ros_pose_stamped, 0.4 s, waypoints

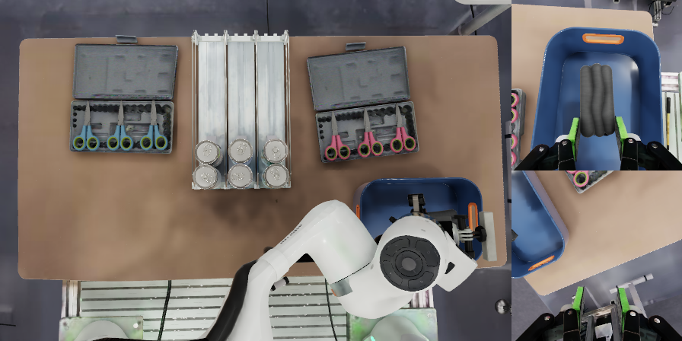R 513 -565 241, -1 -2 -100, 90 -45 0, 43. L 356 -370 132, 4 -49 -87, -100 -8 0, 43. Camera 442 1 856, 5 -3 -100, -1 -100 3
right_pose: {position: {x: 0.5126, y: -0.5646, z: 0.2406}, orientation: {x: 0.850, y: 0.526, z: -0.011, w: 0.004}}
right_gripper: {position: 0.0431}
left_pose: {position: {x: 0.3560, y: -0.3702, z: 0.1319}, orientation: {x: 0.711, y: -0.655, z: 0.188, w: 0.174}}
left_gripper: {position: 0.0432}

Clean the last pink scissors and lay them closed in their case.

right_pose: {position: {x: 0.5126, y: -0.5645, z: 0.2405}, orientation: {x: 0.850, y: 0.526, z: -0.011, w: 0.004}}
right_gripper: {position: 0.0426}
left_pose: {position: {x: 0.3572, y: -0.3731, z: 0.0797}, orientation: {x: 0.710, y: -0.655, z: 0.190, w: 0.175}}
left_gripper: {position: 0.0025}
